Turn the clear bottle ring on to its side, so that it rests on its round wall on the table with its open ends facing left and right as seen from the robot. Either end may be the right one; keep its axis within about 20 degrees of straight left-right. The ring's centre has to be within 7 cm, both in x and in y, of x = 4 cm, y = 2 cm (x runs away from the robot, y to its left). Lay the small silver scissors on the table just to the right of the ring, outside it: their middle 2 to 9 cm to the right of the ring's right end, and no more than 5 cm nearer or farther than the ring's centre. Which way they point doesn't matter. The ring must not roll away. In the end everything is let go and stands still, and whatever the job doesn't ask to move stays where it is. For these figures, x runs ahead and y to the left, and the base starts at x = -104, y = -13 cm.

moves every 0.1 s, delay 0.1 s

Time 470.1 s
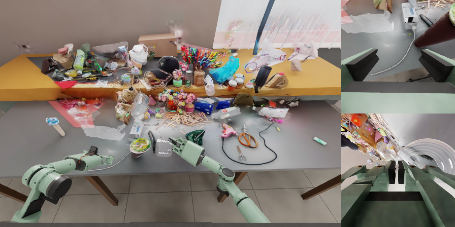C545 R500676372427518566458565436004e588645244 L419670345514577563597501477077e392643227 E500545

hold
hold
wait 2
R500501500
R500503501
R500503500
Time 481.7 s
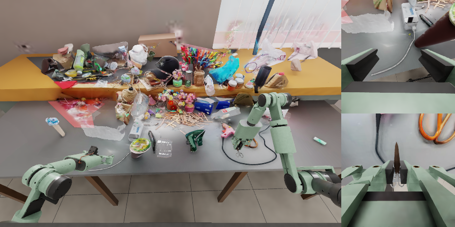C545 R592680360500600499600500492011e609634296 L419670345514577563597501477077e392643227 E500545

R464475486500505500500
R463476486500505500500
R463476486500506500500
R461475485500505501500
R461475485501505501500
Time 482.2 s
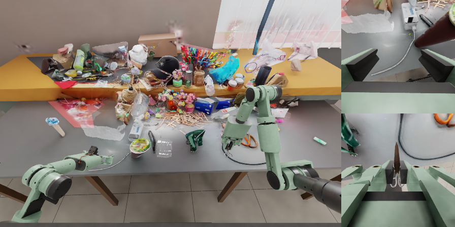C545 R572667352500600499598500481011e594632299 L419670345514577563597501477077e392643227 E500545

R474484490501503500500
R487493495
R493495497500501500500
R494496498
R494496498500501500500
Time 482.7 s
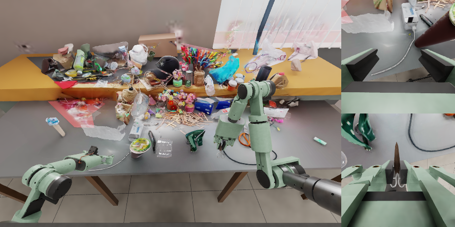C545 R562661349500600500597500477011e585630300 L419670345514577563597501477077e392643227 E500545

R495496498
R496497499
R496497499500501500500
R496497498
R496497498e503498504
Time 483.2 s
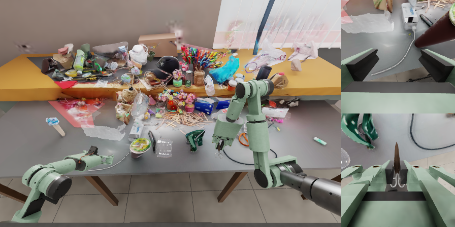C545 R559659347500600500597500476011e583630300 L419670345514577563597501477077e392643227 E500545

R497498499e504498504
R498498500
R497497499500501500500
R497497498
R497498498
